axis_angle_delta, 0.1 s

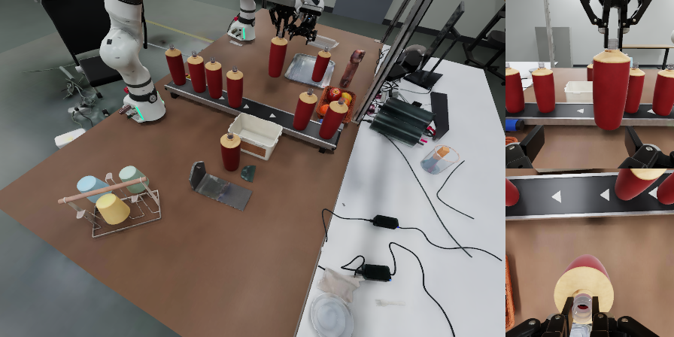R 485 -78 359, -1 -1 -100, -100 -3 1, 23. L 531 96 276, 2 -98 -22, -100 -2 1, 88. Camera 835 -1113 772, -22 55 -81, 89 45 6

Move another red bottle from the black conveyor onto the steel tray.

right position: -0.1 0.5 1.0; rotation: 0.89 -0.42 0.14 0.7; gripper: 0.0
left position: -2.7 -2.6 0.0; rotation: 0.93 -0.32 0.19 2.1
